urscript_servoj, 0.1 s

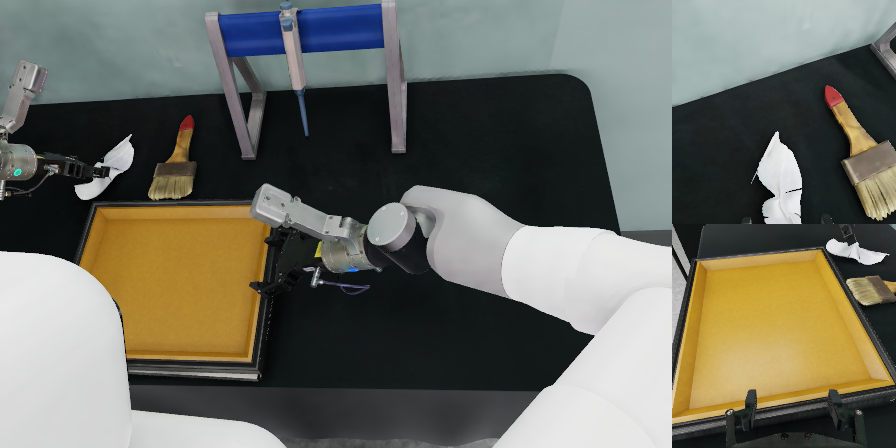R joints 72 39 -109 -91 61 0 19, 396 43 95, 12 84 -53, 99 -14 -1, 69. L joints -56 53 64 -54 -56 37 -24, 596 419 69, 54 -18 -82, -31 -95 1, 68. Camera 11 -208 875, 50 17 -85, 9 -99 -14
servoj([1.2625, 0.6846, -1.8949, -1.5914, 1.0607, 0.0008, 0.3291]) # right
rq_move(3) # right
servoj([-0.9797, 0.9273, 1.1189, -0.9379, -0.9779, 0.6392, -0.4135]) # left
rq_move(4) # left

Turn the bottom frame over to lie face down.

servoj([1.2763, 0.6769, -1.9015, -1.5839, 1.0235, -0.0049, 0.3493]) # right
rq_move(1) # right
servoj([-0.9908, 0.9447, 1.1373, -0.9553, -0.9300, 0.6090, -0.4504]) # left
rq_move(0) # left
